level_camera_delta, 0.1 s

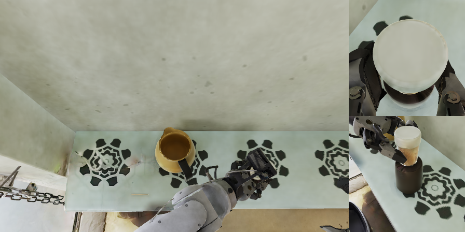R 356 566 36, -81 11 57, 57 0 82, 120. L 236 642 117, 79 42 45, 49 0 -87, 50. Camera 762, -1 91 41, 100 1 0

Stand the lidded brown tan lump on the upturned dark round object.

R500500500500500500501 L498502500500500500482
